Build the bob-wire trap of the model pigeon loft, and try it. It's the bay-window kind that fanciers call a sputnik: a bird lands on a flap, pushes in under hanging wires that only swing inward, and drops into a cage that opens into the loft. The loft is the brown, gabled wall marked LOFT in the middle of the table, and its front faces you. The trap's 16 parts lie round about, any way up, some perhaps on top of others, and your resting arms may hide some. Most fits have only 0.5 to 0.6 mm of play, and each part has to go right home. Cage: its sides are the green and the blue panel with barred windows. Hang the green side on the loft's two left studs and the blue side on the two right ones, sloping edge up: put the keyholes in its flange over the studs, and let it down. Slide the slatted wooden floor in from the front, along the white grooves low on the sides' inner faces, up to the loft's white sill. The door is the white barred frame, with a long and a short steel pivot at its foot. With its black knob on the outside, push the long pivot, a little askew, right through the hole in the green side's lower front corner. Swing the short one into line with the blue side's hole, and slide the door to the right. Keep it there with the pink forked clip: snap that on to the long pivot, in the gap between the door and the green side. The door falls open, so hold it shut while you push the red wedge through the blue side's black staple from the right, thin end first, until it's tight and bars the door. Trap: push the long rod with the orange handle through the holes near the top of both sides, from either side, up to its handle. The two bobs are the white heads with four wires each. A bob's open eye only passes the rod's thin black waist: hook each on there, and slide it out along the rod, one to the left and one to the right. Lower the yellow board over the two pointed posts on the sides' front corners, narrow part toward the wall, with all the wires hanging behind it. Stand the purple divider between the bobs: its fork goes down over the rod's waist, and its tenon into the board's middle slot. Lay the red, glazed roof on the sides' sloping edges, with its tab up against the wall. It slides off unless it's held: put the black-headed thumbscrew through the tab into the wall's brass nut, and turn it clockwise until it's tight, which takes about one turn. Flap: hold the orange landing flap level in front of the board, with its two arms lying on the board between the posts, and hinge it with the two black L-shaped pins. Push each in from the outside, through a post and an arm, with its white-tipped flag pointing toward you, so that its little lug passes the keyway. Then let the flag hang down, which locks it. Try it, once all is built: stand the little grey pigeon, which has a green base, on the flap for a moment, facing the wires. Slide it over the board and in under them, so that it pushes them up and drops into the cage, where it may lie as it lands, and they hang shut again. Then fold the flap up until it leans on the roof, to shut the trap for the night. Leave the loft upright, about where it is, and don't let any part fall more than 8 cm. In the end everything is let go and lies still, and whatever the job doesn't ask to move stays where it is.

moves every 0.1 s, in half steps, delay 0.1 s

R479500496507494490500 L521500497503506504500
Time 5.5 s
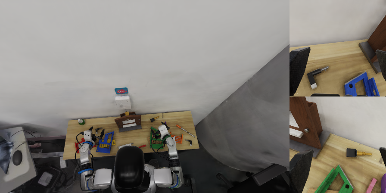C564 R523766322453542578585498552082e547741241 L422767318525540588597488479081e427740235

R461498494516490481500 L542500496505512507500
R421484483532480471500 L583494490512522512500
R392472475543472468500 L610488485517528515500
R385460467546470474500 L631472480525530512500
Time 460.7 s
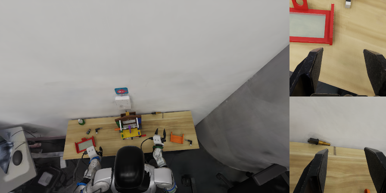C564 R529766314512501599592462489044e538743232 L417783287476572565593498536049e422727218

R402394418555460498500 L476494499501498507500
R409406421547466503500 L480494499501500507500
R435430438534474508500 L481496497
R452450449523482507500 L481496497
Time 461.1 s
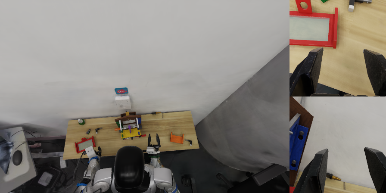C564 R513747302491468594593464497044e540740226 L415783287475571566593499537049e422727217

R474476467511490505500 L485496499
R489494481 L491496500
R496504489 L495498502
R500506491
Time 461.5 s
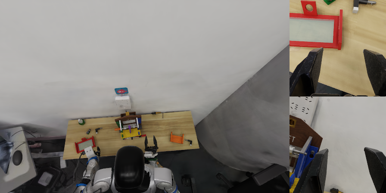C564 R511744300488464592594465498044e540740225 L414783287474571566593500537049e422727217

R501508489
R500508491
R501506494
R500504496
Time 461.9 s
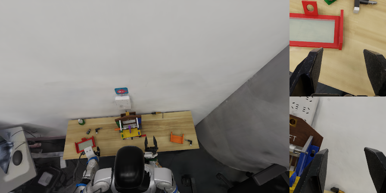C564 R511744300488465593594465499044e540739224 L414783287474571566593500537049e422727217

R502504496
hold
hold
hold
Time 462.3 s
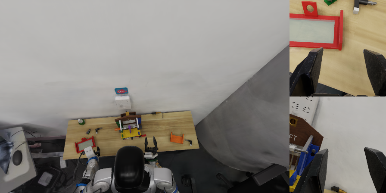C564 R511745299488465593594465499044e540739224 L414783287474570566593500537049e422728218

hold
L494514513500500500474
L488526523500500500474
L490526520500500500485
L495528511
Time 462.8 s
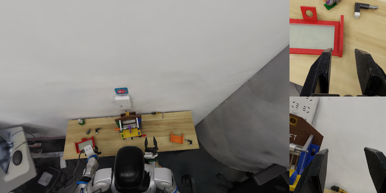C564 R511745299488465593594465499044e540739224 L412785291473569567593500537025e422730221

L496528509
L496526512
L497522510
L499518506
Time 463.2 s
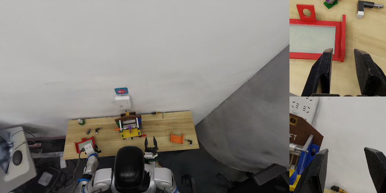C564 R511745299488465593594465499044e540739224 L410789293473570566593501537025e423733224

L500516504
L499516506
L500516509
L500516509
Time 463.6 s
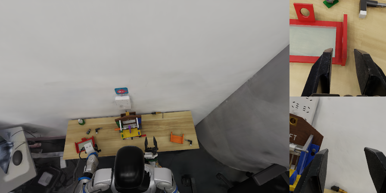C564 R511745299488465593594465499044e540739224 L410791295473570566593501537025e423734225

L503512504
L503508499
L505504498
L505502498
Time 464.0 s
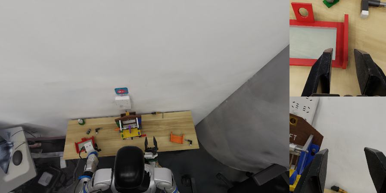C564 R511745299488465593594465499044e540739224 L409792295473570566593501537025e423735227

L505502498
L507502499
L506502501
L504502500
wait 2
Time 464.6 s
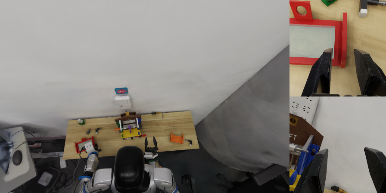C564 R511745299488465593594465499044e540739224 L410792295474570566593500537025e423735227

hold
L498504504502500501500
L496506507
L493510510
L493512510
L495510506
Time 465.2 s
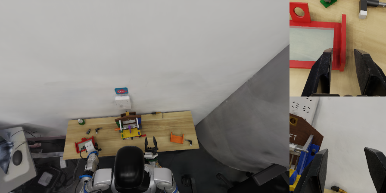C564 R511745299488465593594465499044e540739224 L410793297474570567593500537025e424736228

L494510504
L495510506
L495510506
L496506503
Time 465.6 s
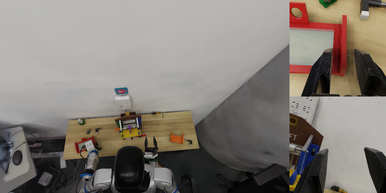C564 R511745299488465593594465499044e540739224 L409795298474570567593500537025e424737230

L496504498
hold
hold
hold
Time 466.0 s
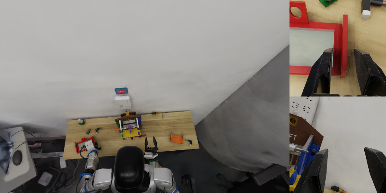C564 R511745299488465593594465499044e540739224 L409795298473570566593500537025e424737230

hold
L500500500500500500475
L500500500500500500475
L500500500500500500488
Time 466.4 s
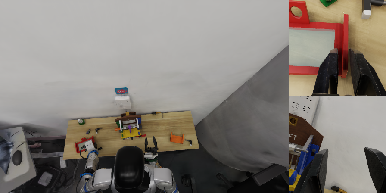C564 R511745299488465593594465499044e540739224 L409795298473570566593500537006e424737230

L500500500500500500495
L500500500500500500495
L500500500500500500495
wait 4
L500482500
L500466500
L502456501
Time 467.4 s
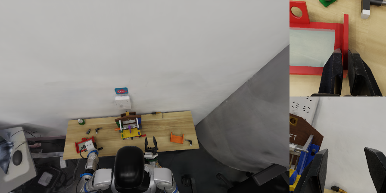C564 R511745299488465593594465499044e540739224 L409794297474571566593501536006e423736229

L498452508
L497468505
L496482504
L496492503
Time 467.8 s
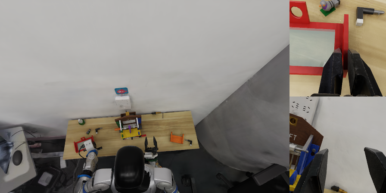C564 R511745299488465593594465499044e540739224 L410788298474570566593500536006e421734228

L495494502
L495494502
L495494502
L496496503
L497496501
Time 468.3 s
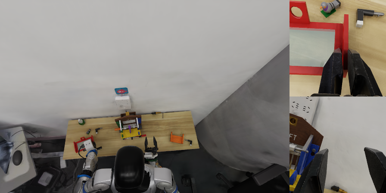C564 R511745299488465593594465499044e540739224 L409788298474570566593500537006e421733228

hold
hold
hold
hold
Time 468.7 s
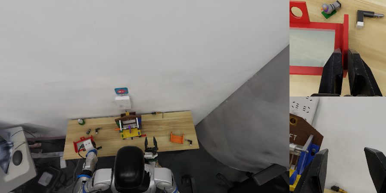C564 R511745299488465593594465499044e540740225 L409787298474570567593500536006e421733227

R496494516500498500500 L512484512508502497495
R496486531499496497500 L525466526515506492495
R496482540 L549434545528512485495
R500482540498498499500 L567410558538516481495
R505488527 L581386562545520478495
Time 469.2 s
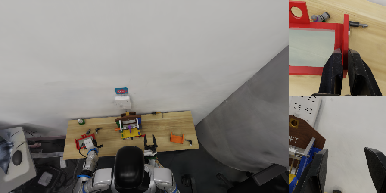C564 R510743305485466593593464502044e540740226 L417777306484560578595488529006e421733227

R505492513 L585378558548522475495
R504496506 L590372547549526473495
R503498504 L590370538547526472495
R503498504 L595366525548528470495
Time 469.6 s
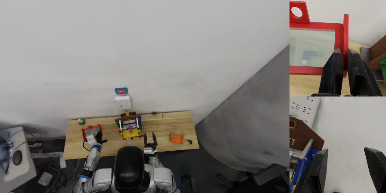C564 R510742305485467593593464502044e540741227 L432756314504538593594468509006e421733227

R503498504 L597364517549528469495
R503498504 L597362503549530464495
L596364492547532463495
L596364478547536459495
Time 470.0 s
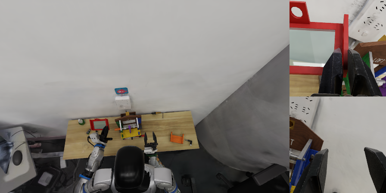C564 R510742306485467593593464502044e540741227 L445737315522513597587453486006e422734227

L596364469549538455495
L594368460545544446495
L593372452544548439495
L584390452535550430495
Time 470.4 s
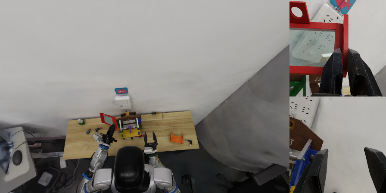C564 R510742306485466593593464502044e540741227 L462712309544472585560438449006e427739230

L577410458528552427495
L573444474511556425495
L575472488499558426495
L589518509477560430495
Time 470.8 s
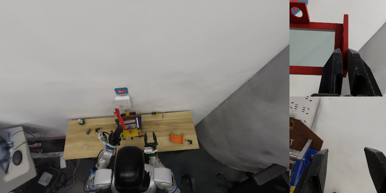C564 R510742306485466593593464502044e540741227 L473703306548447570518428433006e434744236

L605544519464560437495
L612564518459556457495
L608568511460548469495
L590556502469538482495
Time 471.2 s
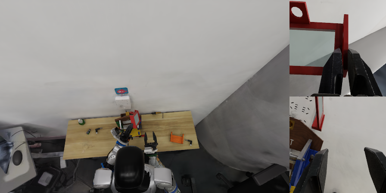C564 R510742306485466593593464502044e540741227 L488713311553449568479415452006e442748241

L572540498478530487495
L546516492491520491495
L530500488497512492495e521502499
L521488486501508494495e517502497
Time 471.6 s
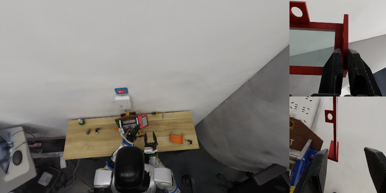C564 R510742306485466593593464502044e540741227 L495720312557454568471411464006e446749243

L518486487503508495495
L512488490505506498495
L512486488506506496495
L512488490504504496495
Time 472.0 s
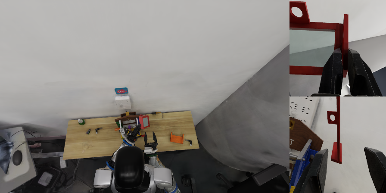C564 R510742306485466593593464502044e540741227 L496719312557453567470412464006e447749242

L510492494
L506496496
hold
hold
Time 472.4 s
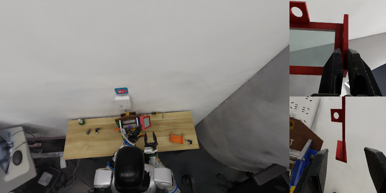C564 R510742306485466593593464502044e540741228 L497718311557451566468413464006e447749243

hold
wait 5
R497496514500500500471
R495492529500502500471
R495490538500504500483
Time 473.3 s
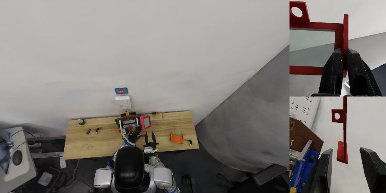C564 R509741309485466593593464502017e540741229 L497718311557451566468413464006e447749243

R495490533
R497494523
R499494520
R499494520
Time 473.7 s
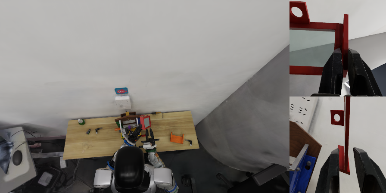C564 R509740313485466593593463501016e539743232 L497718311557451566468413464006e447749243

R499494520
R498496513
R499496511
R500496513
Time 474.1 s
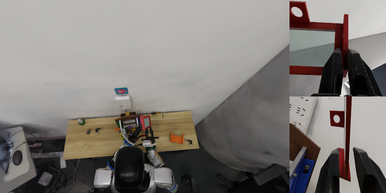C564 R508739315485466593593463501016e539743234 L497718311557451566468413464006e447749243

R498492517
R499492515
R500496509
R500498504
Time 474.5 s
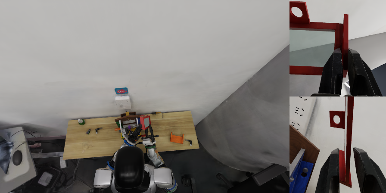C564 R508738318486467593593463501016e538744236 L497718311557451566468413464006e447749243

R499498502502502501484
R499498502502502501484
hold
hold
